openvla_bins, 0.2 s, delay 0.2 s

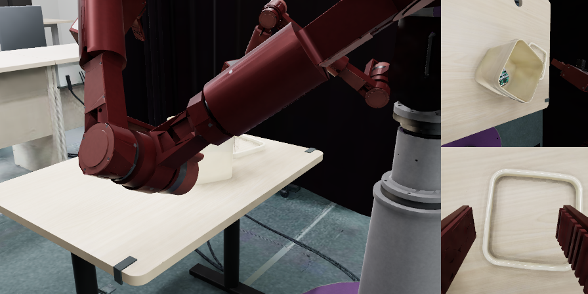R 35 -129 1324, -31 70 65, 73 -26 63, 51. L -197 -200 920, 8 40 91, 44 -83 33, 92. Camera 481, 0 -94 -34

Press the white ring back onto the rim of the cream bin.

150 144 149 143 125 144 139 128 128 128 128 128 128 255
